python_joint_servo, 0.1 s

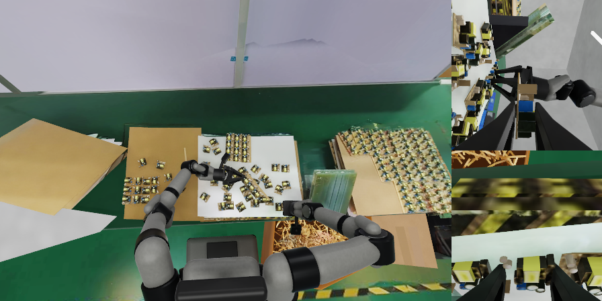R joints -67 72 -111 -101 -78 -12 -19, 265 -328 15, 24 -2 -97, 6 100 -1, 34. L joints -27 10 -40 -57 71 63 -54, 400 -109 86, -15 -99 2, 2 2 100, 16. Camera 63 -5 1163, 40 -3 -91, -4 -100 1
right.servo_j([-1.171, 1.260, -1.934, -1.765, -1.360, -0.203, -0.327])
right.gripper.move(0.034)
left.servo_j([-0.478, 0.171, -0.693, -0.995, 1.245, 1.098, -0.942])
left.gripper.move(0.016)

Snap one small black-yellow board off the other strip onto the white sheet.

right.servo_j([-1.198, 1.270, -1.931, -1.784, -1.352, -0.226, -0.342])
right.gripper.move(0.036)
left.gripper.move(0.000)
